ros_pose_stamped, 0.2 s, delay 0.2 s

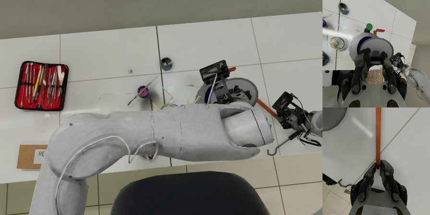R 366 -468 18, 37 33 -87, 65 -76 -1, 10. L 402 -217 277, 59 -19 -78, 18 -91 36, 25. Camera 188 6 993, 26 -3 -97, -10 -100 0
right_pose: {position: {x: 0.3663, y: -0.4681, z: 0.0176}, orientation: {x: -0.905, y: -0.337, z: -0.241, w: 0.094}}
right_gripper: {position: 0.0103}
left_pose: {position: {x: 0.4023, y: -0.2174, z: 0.2769}, orientation: {x: 0.932, y: 0.146, z: 0.295, w: 0.149}}
left_gripper: {position: 0.0248}

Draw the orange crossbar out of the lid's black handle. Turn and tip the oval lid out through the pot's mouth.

right_pose: {position: {x: 0.3683, y: -0.4680, z: 0.0176}, orientation: {x: -0.904, y: -0.341, z: -0.240, w: 0.091}}
right_gripper: {position: 0.0241}
left_pose: {position: {x: 0.4040, y: -0.2173, z: 0.2784}, orientation: {x: 0.932, y: 0.146, z: 0.298, w: 0.149}}
left_gripper: {position: 0.0000}
